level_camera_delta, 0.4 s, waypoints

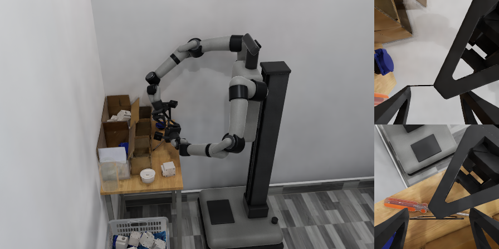R -111 1100 1638, 42 90 -14, -33 1 -94, 66. L -103 1117 1631, -34 -15 93, 26 -96 -6, 56. Camera 1247, 0 56 83, 100 0 0

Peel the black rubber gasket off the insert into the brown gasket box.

R501502500500500500496 L500500500500500500498
